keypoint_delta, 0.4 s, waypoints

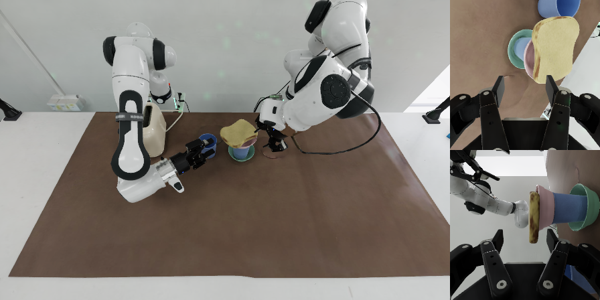R -46 623 469, 82 -2 58, 1 100 1, 65. L 136 565 462, -26 89 37, -49 -45 75, 58. Camera 788, 1 81 59, 100 -1 0

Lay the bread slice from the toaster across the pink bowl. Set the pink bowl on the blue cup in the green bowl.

R500498503501504498501495498 L500498498498497506507503497
